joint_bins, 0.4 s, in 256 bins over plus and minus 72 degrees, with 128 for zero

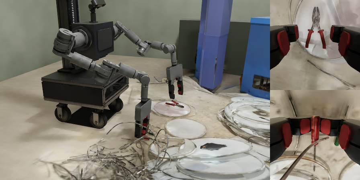R joints 153 -110 -17 10 94 -66 41, 450 -179 6, -5 1 -100, 14 99 0, 3. L joints -134 -70 137 -62 -38 80 1, 580 462 120, 13 1 -99, -51 -86 -7, 106. Camera 941 -1677 952, -32 88 -34, 94 34 0

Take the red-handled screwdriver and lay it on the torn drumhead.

131 147 137 159 124 129 136 0 128 128 128 128 128 128 128 255
